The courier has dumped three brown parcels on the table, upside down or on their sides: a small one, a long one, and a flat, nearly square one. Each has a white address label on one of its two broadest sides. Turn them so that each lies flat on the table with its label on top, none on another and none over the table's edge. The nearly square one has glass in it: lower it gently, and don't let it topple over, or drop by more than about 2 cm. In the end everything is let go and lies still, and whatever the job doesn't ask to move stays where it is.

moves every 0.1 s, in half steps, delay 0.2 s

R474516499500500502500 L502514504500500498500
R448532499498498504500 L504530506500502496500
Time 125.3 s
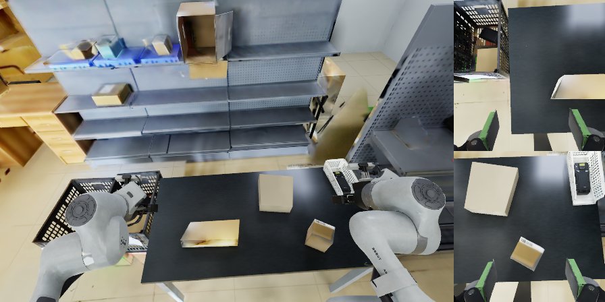C546 R606678353499587549600498505087e597636202 L413679347498588548600500504088e436634198

R424544500498498506500 L505542510500502494500
R406550501499498510500 L507550514502504492500
R402550502501498512500 L509550516501506490500
R402550502501500512500 L511550517501508488500
R404550501499500514500 L515548517503510488500
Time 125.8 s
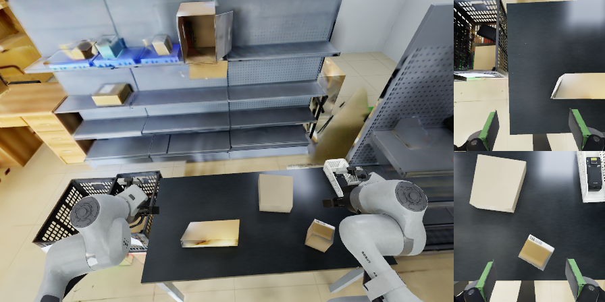C546 R595686353497588547600500508087e599636203 L413686348499588547600498505088e435633199

R404550501499500514500 L517548519503510486500
R406550503497498516500 L517548517503510486500
R406552503497498516500 L517550517503510484500
R404554503495498516500 L517550517503512484500
R404554503495498518500 L517550517503512484500
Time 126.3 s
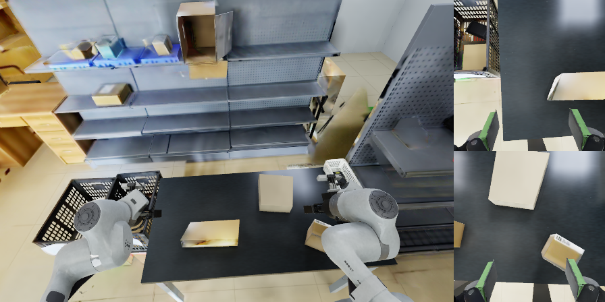C546 R579695352489589545599507510087e603634205 L414695349506588547600492502088e431630202

R404556503493498518500 L517550519503512482500
R404556505493496520500 L517550519503512482500
R404556505493496520500 L517550519501512482500
R406558503491496521500 L517552519501512480500
R406560503491496523500 L517552519501514480500
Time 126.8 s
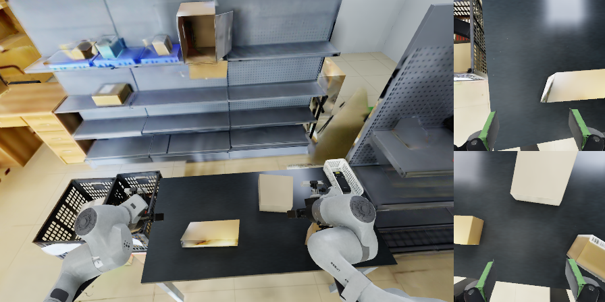C546 R563705352479588542598517514087e608628213 L415705351517587546598482497088e425626207

R406560503491496523500 L515552519503514480500
R408560503489496525500 L515554519503514478500
R410562503489494525500 L515556517503514478500
R412564503489494525500 L515556517503514476500
R414566505489492525500 L515558517501514476500
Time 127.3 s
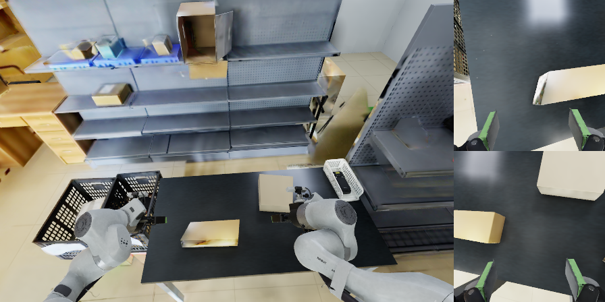C546 R545717351464586536593532516087e614618233 L418716353533584543594468489088e414622215

R416568505489490527500 L515558519501514474500
R416566507489490527500 L513556521501514474500
R418566511489490527500e512486704 L509558524501514474500
R421566512489490527500e520510713 L507558524501514476500
R427560514491490525500e534536712 L505556524501514478500
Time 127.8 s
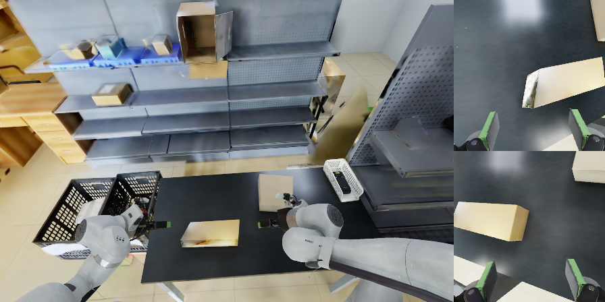C546 R532728350448581528585548519087e619613259 L421727353549577540587454482088e403620225

R441544515493492518500e540546678 L503542522501512484500e461490582
R449542511493492518500e564572671 L503536520501510486500e470490576
R454538501491494521500 L505532516501510486500
R459526492493494524500 L505530512501510486500
R463514490493494524500 L505526510501510488500
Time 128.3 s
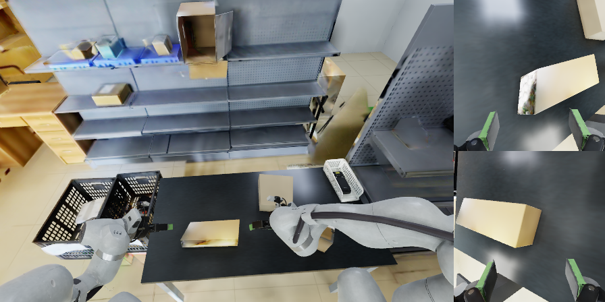C546 R524739353441578522581555520087e624618288 L422736355561571537579443477088e393620237

R468504494495494524500 L505518510501508490500
R470498500497496522500e576590568 L507514510501508490500
R474498503499496518500e563582559 L507512510501506490500
R472500504501496516500 L505512510502506492500
R472502502499498514500 L504512508502506492500
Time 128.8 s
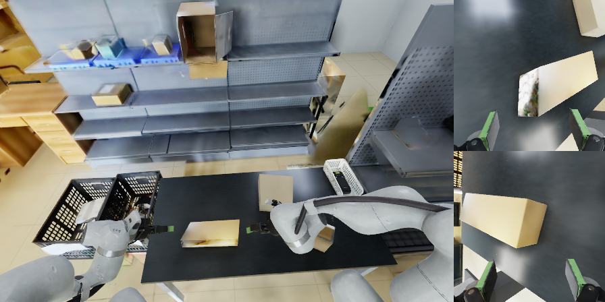C546 R521744352433573517574564521087e634631305 L423741355567567534574438475088e388621244

R474500499497498512500e538564542 L504508508502506494500
R480498497497500510500 L504504508502504494500
R484494501498500508500 L502498508
R488490503500502506500e517522509 L502496506
R490490501e512514503 L502496506
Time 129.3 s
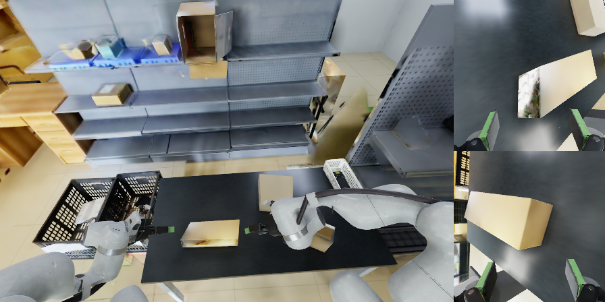C546 R519746352430570515571567521087e638638310 L424743355569565533573436474088e386622247

R490492499 L502496506
R492494494 L500498504
R494496492
R496496492
R498498494
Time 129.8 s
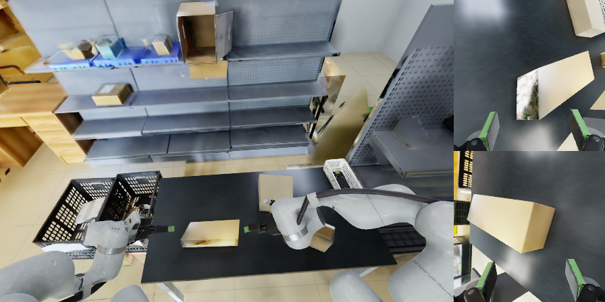C546 R518745352429569516571568521087e639639311 L424743356570564533571436473088e386622248

hold
hold
hold
R504500502
R504500502
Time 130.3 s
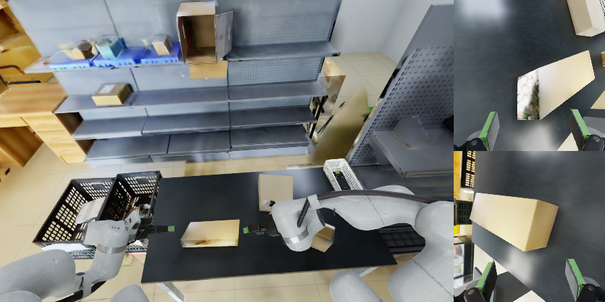C546 R517745351429568516570569520087e640641311 L424743356570564532572436473088e386621248

R504500502
R504500502
R504500502
R504500502
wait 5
R498530500500498500460 L504528500500500500460
R498560502500498500460 L506558498500500500460
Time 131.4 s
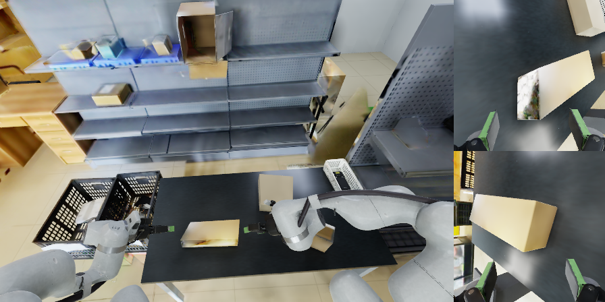C546 R517745352429568516570569520087e641642312 L424743356570564532572436473088e385622250

R496584502500498500460 L506580498500498500460
R480596497496498502460 L514592505500498502460
R464596494494500506460e511652592 L521588511502498502460
R462572496496500506460 L521560517504498500460
R454558501496502506471 L531542520506498496467
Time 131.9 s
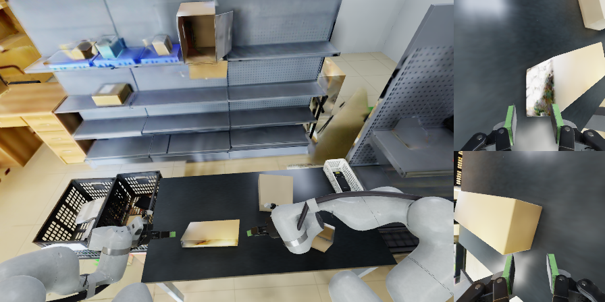C546 R519756352430570516572566523029e642651318 L424757353569566530572436474033e380625256

R450548505496502504486 L535530522506496496482
R460534508498502502495 L527518522506496496493
R458530506 L533512520506496498500
R458524504e460528538 L535506518506496498500
R460522502e458520534 L535506514504496500500
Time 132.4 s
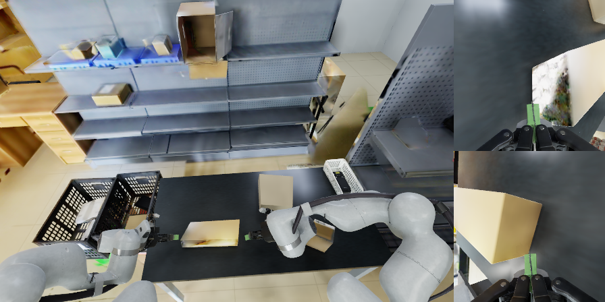C546 R512763352428568515569569522000e640665327 L429763354570565531572436473001e374631263

R464522500 L537504510
R470522502 L534504506
R474522503 L532502506
R476522505 L530500506
R476522505e461502522 L531498508
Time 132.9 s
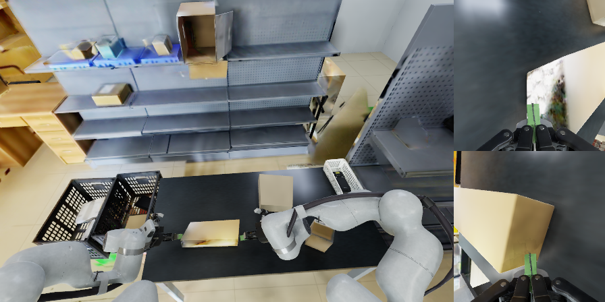C546 R507763351428567515569569522000e636666331 L434764355570565531572436473001e372633265

R478522505e463500520 L529496508
R484522503 L525496509
R488520501 L524494507
R490520501 L524494505
R490520501 L522494505
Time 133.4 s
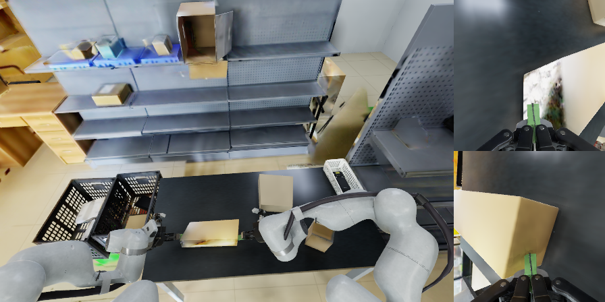C546 R505763352427567516569570521000e634667332 L435764356569565531572436474001e371634265

R492518500 L522494505
R492518500 L522494505
R490518501 L522494503
R490514501 L522494501
R490506501 L520494497
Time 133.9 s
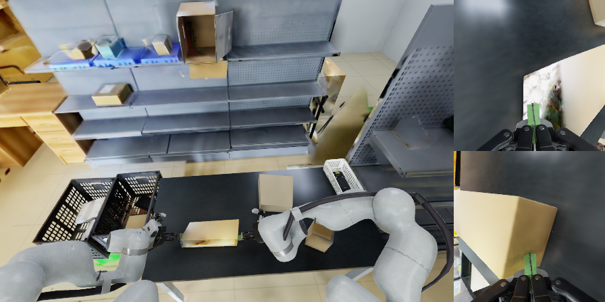C546 R505765352429568516570568521000e632666333 L435764356568566533573437474001e370635265

R492502500 L520494497502502494500
R492500500 L518494495500502494500
R494500500 L518494495500504494500e500500500
R494500500 L518494493500504494500
R494500500 L518494493500504496500
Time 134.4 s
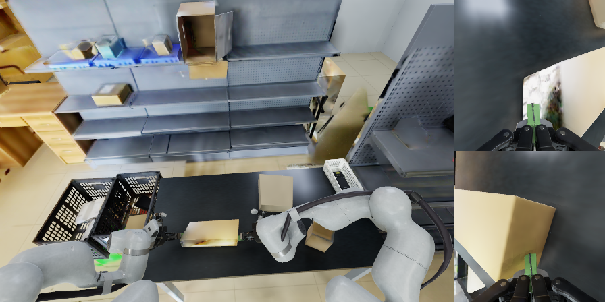C546 R505766352429569516571567521000e631666334 L436764357568565534574437474001e369636265

R494500500 L518494495500504496500
R494500500 L518494495500504496500
R494500500 L518494495500504496500
R494500500 L518494495500504496500
R494500500 L518494495500504496500
R494500500 L516494495500504496500
R490482505482500501500 L516482503484504495500
R487464511466500502500 L515472511468504494500
R481448519452498501500 L509464518452504495500
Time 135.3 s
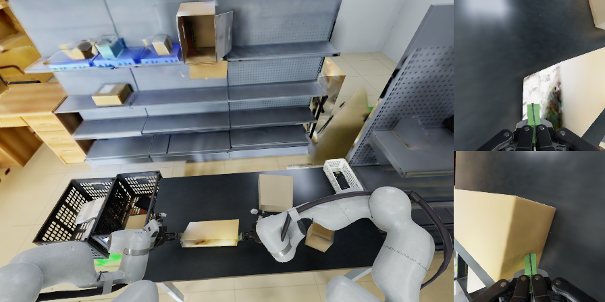C546 R505766352429569515571568520000e629661332 L436764357568565534573437475001e371634267

R477434525446496499500e380274403 L503460520442508497500
R470428534446498497500 L497470516434512502500
R464434530448498493500 L489480511432514506500
R454444529448498493500 L479486511434512506500
R444450531448498497500 L469486518436508506500
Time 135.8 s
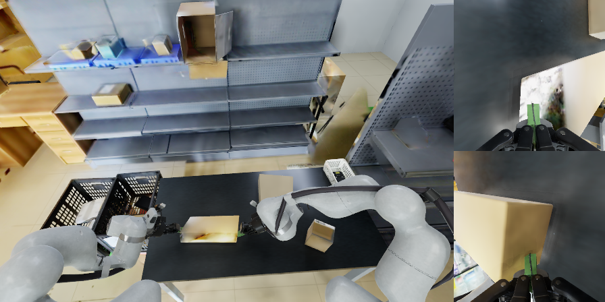C546 R504760356429570491570571497000e618639323 L436759362572567515568427496001e381627275

R438460538446500501500 L465484524438506501500
R438468544444500505500e489554559 L464484528438504500500
R437476550442502509500e515586583 L466486534438504498500
R437480554441504511500 L464490540438502498500e456576575
R432492566449506515500 L461498550450500497500e452582571
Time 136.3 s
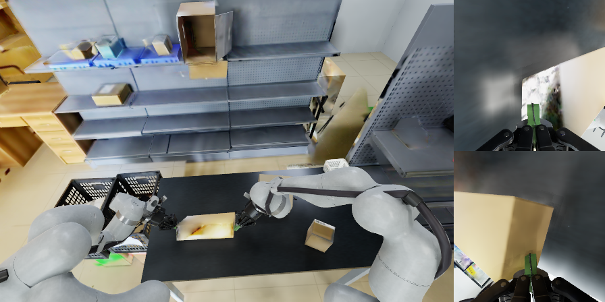C546 R499754361437569465578558475000e602632321 L430758364572568485570432522001e385630289

R428504574461506516500e526632601 L455504559462500498500
R428510572475506517500e527626589 L457508557476500499500
R432510566483506519500 L459506552484500501500
R439514562489508519500 L467506548490500505500
R447522555493508516500e523604555 L470504542490502507500
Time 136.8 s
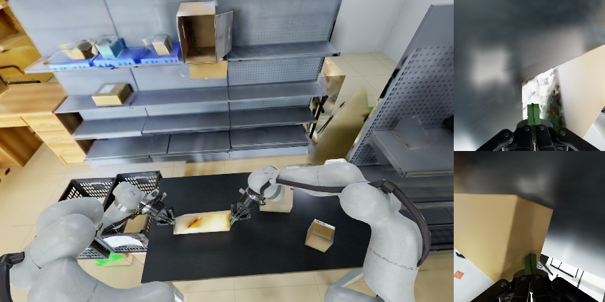C546 R494755369438563453578552465000e603643330 L426761371575562475567433534001e379640298

R466520538495506514500e536588542 L462498528492504508500
R483512527495506514500 L449490517492504508500
R495506518493506516500 L443482511493504510500
R509502512493506516500 L434478508493504510500
R523474511495506514500e568532502 L422452506495504512500e501484484
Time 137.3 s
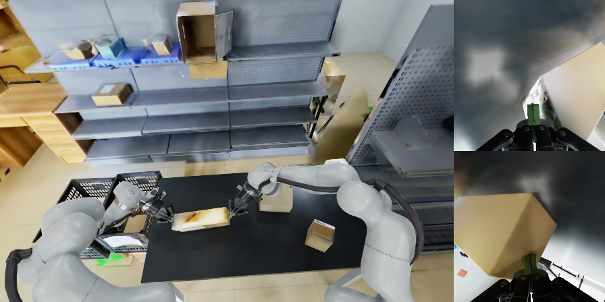C546 R493757375436561453577553464000e606651335 L424765375576559474564432535001e376646301

R535442512497506512500e579512488 L408428507495504514500
R541396514497506512500 L402388508497502514500
R549362509497506512500 L400356506497500516500
R544390504497504510500 L410378501497500518500
R540432498 L424410496497498520500e518448461
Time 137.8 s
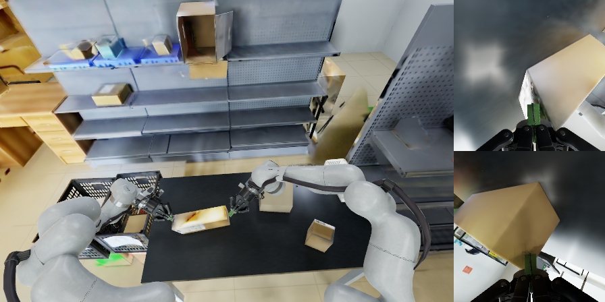C546 R495746378433558453574555462000e612651334 L419754376577557472563431534001e376645299

R530470492 L442444495495498518500e517462473
R517488489 L452464495495498516500
R514492491496502506500 L455476490493500514500
R514490495496502506500 L453478491495500514500
R514488499498502506500 L456478492495500514500
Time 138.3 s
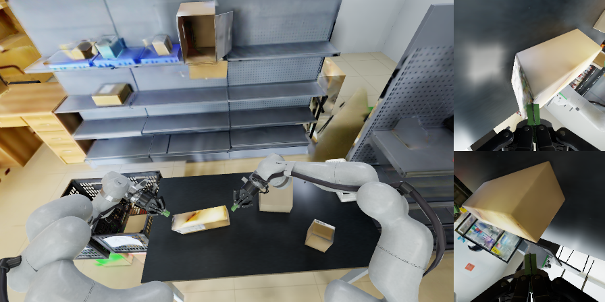C546 R498741377434559453575555463000e616648331 L416747376576559473565432534001e377641296

R510488501498502506500 L462480496499500512500
R504488500498502506500 L476484499498500508500
R498492498 L492492500
R494496498
R492498498 L508506502
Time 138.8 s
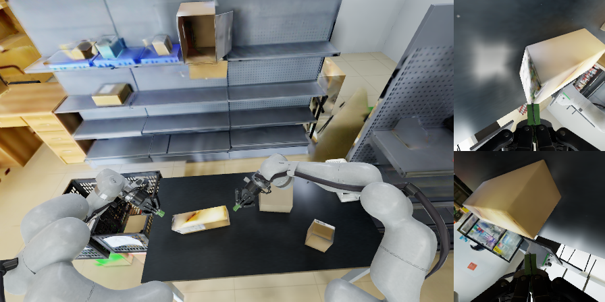C546 R501740377432558454574555461000e618647330 L409744375572563472569437536001e378639294

R494500500 L506508502
R494500500 L506508502
R496502502 L506508502
R496502502 L506508502
R496502502 L504508502
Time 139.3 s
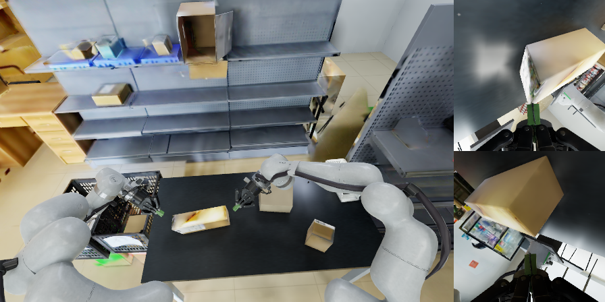C546 R500739377432556454573556461000e618647330 L410744375572563471569437536001e378638294

R496502502 L500506502
R496502502 L498504502
R498502502 L496502504
R498502504 L496500504
R500502504 L494500504
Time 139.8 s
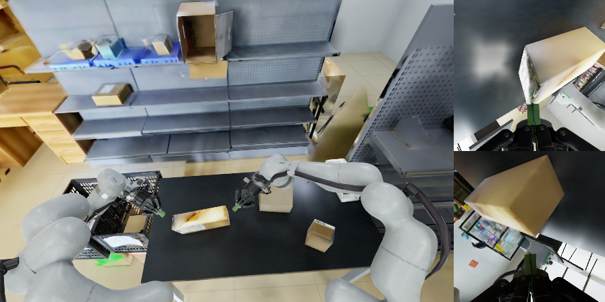C546 R500739377432556453573556461000e618647330 L411745375573562471568437536001e378639295

R500502506 L496500504
R500502506 L496500504
R500502506 L496500504
R498500504
hold
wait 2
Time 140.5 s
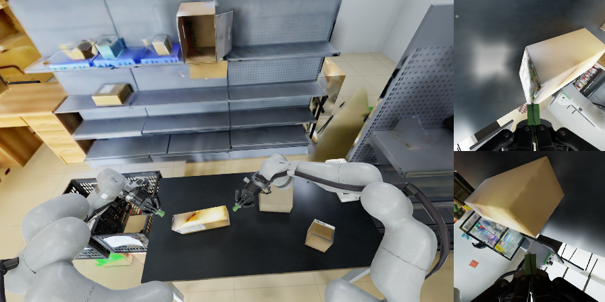C546 R500739377432556454573556461000e618648330 L410745376573562472568437536001e378639295

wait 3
L502496500502500500500e502496498
L502488506506502502500e502492492
L505474512512504501500e503486486
L509456518520508501500e505478474
L511436521530510502500e508468461
L511420523538514504500e511458449
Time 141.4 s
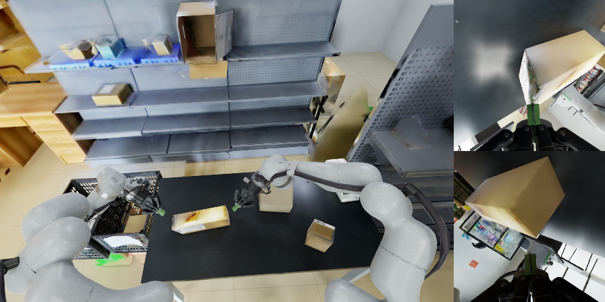C546 R500739377432556454573556461000e618648330 L411743378572564473569436534001e378638294

L513408521544516506500e516448437
L517402515547520509500e524440431
L525400509551524513500e534434424
L530400504553528519500e542430422
L534404500555530523500e552428419
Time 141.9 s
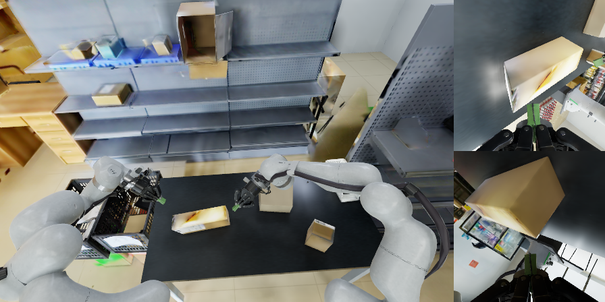C546 R500739377432556454573556461000e618648330 L414726387569571485573432510001e380633287

L538410496554534529500e562428420
L542422492552536533500e572428424
L547436487550540537500e582432429
L553454483546542539500e590434435
L555474481543546544500e599438444
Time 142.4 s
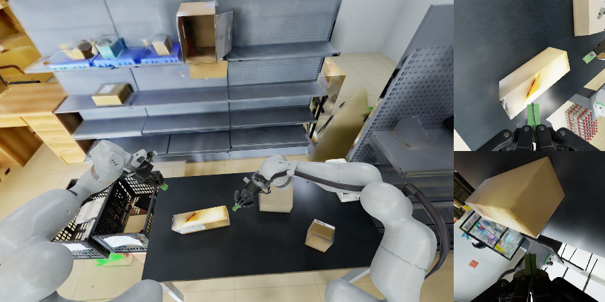C546 R500739377432556454573556461000e618648330 L422704392556583501580446473001e388622275

L557498477537546546500e606444454
L557522477533548548500e608450464
L557544475527550549500e611456476
L555566473521552549500e609464486
L550586471515552547500e606472498
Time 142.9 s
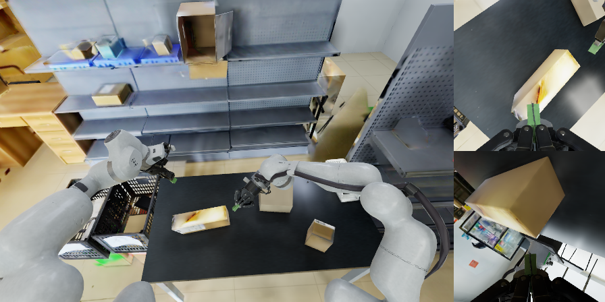C546 R500739377432556454573556461000e618648330 L436696392536592513577479439001e402614266

L546602467511552545500e601478508
L542614466504550542500e595484515
L536622460500550538500e585490521
L530626458498548534500e576494526
L523626455494546528500e566498530
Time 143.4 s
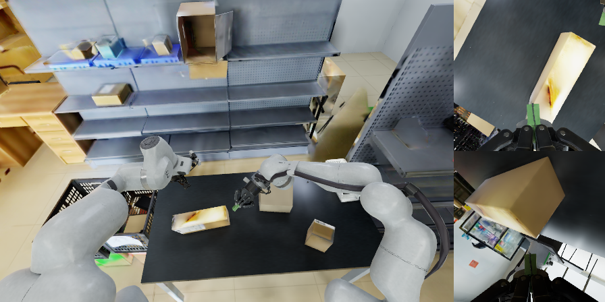C546 R500739377432556454573556461000e618648330 L450709388513598515553506415001e420609266

L519624451491544525500e556500531
L513618449491540521500e548502531
L509610449491536519500e540504530
L505600450489532515500e532504528
L499588454489526511500e523504525
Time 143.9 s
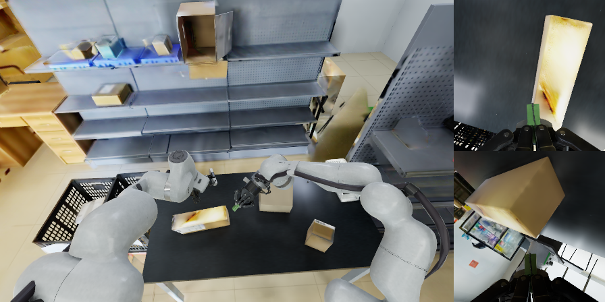C546 R500739377432556454573556461000e618648330 L457724383503599512531511405001e429609270

L494574460490520509500e517504521
L488560467492514506500e511504515
L484548471492510504500e507502512
L481538475494506502500
L479534477494504502500
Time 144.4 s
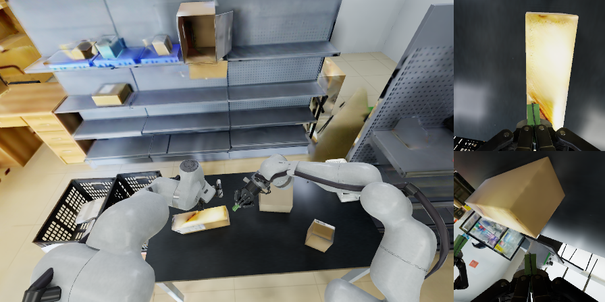C546 R500739377432556454573556461000e618648330 L460732379500600509519509402001e433609273

L479532477494504502500
L481534477494504502500
L481534475494502502500
L483530479494502502500
L489520487
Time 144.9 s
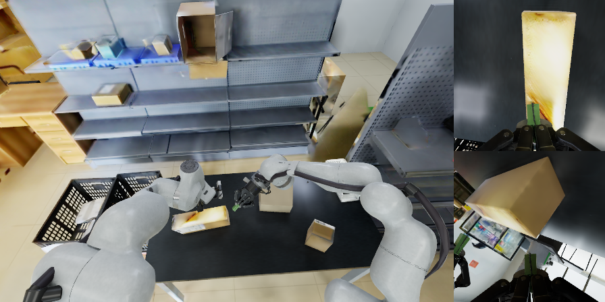C546 R500739377432556454573556461000e618648330 L458734378499600509517509402001e433609273

L496510494
hold
L502498502
L502496504
L500496502
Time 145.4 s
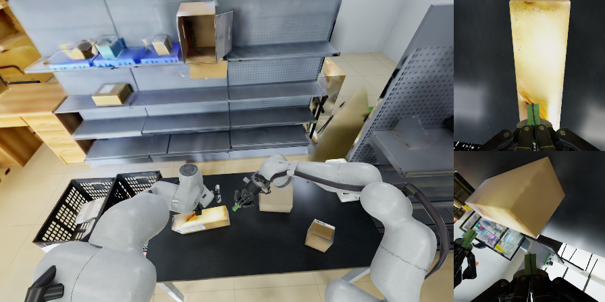C546 R499739377432556454573556461000e618648330 L457736376498600507517507402001e433609274

L500496502
L500496502
L500496502
L500496502
L500496502
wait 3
R510480501496510492540 L500500500500500500540
R520460505491520484540 L500502498500500500540
R534450500489530475540 L500502498500500500540
R548450493486536467540 L500504498500500500540
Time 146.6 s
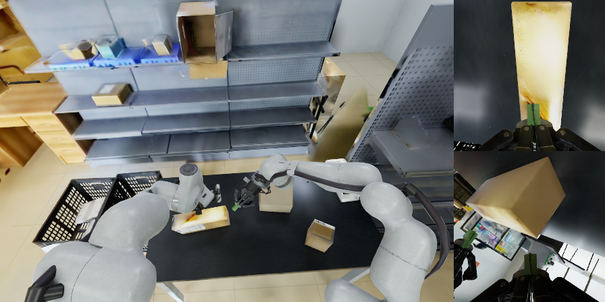C546 R499738378430556455572555457014e618645329 L457736377499600507517507402013e433609274

R563458482488538459540 L502506498500500500540
R573468476488540457540 L502510496500500500540
R581474471487540455536 L502512496500500500540
R588480469485542455524 L502516496500500500529
R596484469485542453511 L504520494500500500517
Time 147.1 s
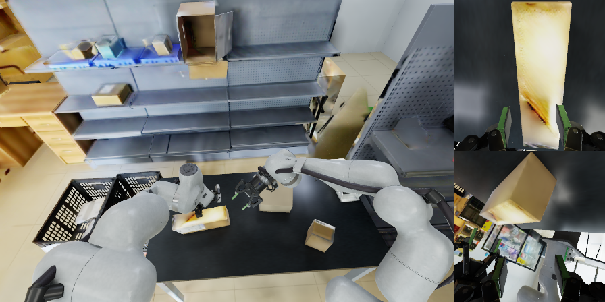C546 R506728378430562464566538435076e619633318 L457736377499600507517507402071e433610274

R602486470485542453500 L504522494500500500505
R608490468485542455500e424406366 L506524494
R612492464485540455500e402414361 L506526494
R590500469488530463500 L506522496
R587506471488526465500 L508522494
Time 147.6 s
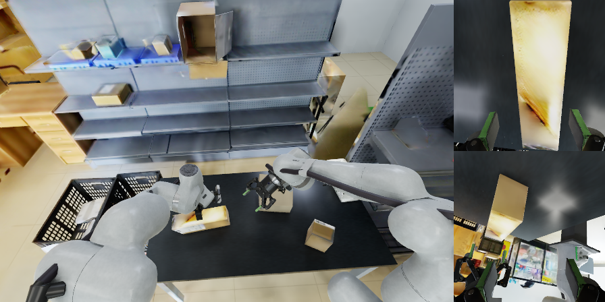C546 R521722374436573475553518417087e613618299 L457738376498600507517507402088e434610274

R567512476490520470500 L508518496
R575508474486524471500e479480443 L508518494
R565508476487520475500 L508518494
R581504473485524475500 L510520493
R592500471485524475500 L510522493
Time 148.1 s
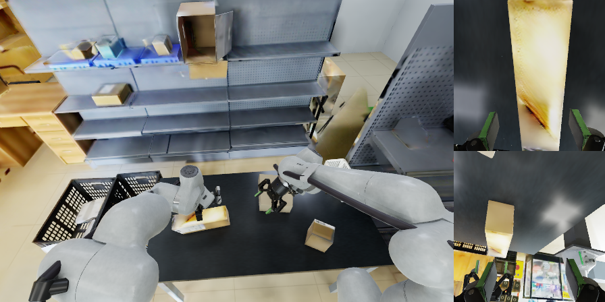C546 R533722370445581480540505409087e606611285 L457739376498600507516507402088e434610275

R584496469487524479500 L510520493
R586490465487524481500 L510522491
R590490461487526481500 L510522491
R588492459487524481500 L510520491
R592496457485524479500 L510520491
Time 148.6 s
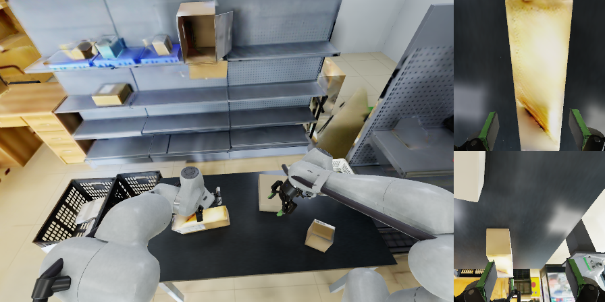C546 R548722368455587483524494403087e613611277 L457741376498600507516507402088e434610276

R595500453485524477500 L510520493
R596502455485524477500 L510520493
R597506452485526477500 L510520493
R601508452485526475500 L512520493
R601510452485526475500e513504449 L512518491
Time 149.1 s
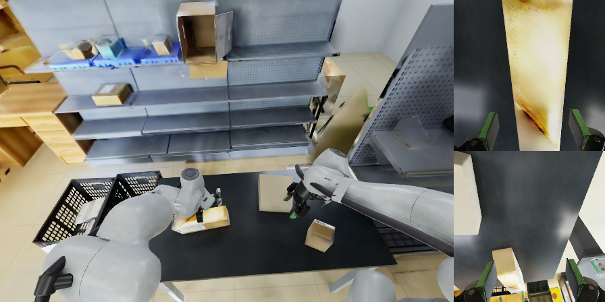C546 R564721364462591484506485401087e620612269 L457743376498600507516507402088e435610277

R603512450483526475500e507502452 L512518491
R603516450483526475500 L510518491
R603520452482526473500 L510518491
R603524452482526473500 L510516493
R595526453482526473500 L510516493
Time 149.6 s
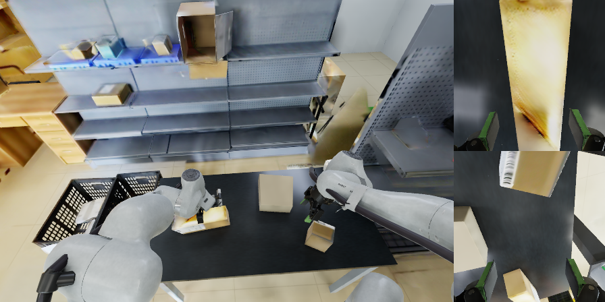C546 R582722358471594483486479403087e621612261 L458744375498600507515507401088e435611278

R586526455485522475500 L510516493
R568522460487518479500 L510514493
R556526465487516481500 L510514493
R546528467487514483500 L510512493
R540530472487512483500 L510512493
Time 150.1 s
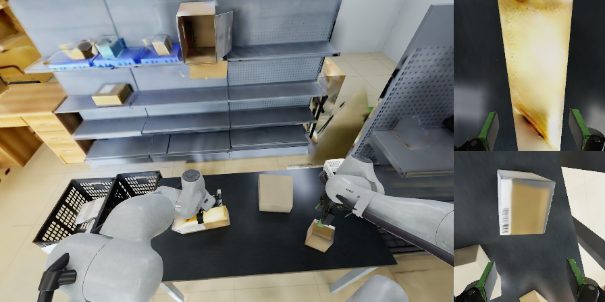C546 R595726354479596482469475408087e620612258 L458745375498600507515507401088e435611278

R537530474487510483500 L508512494
R537530478489508483500 L506508494
R537530482489506483500 L504504496
R537530484489506483500
R537532484489506483500
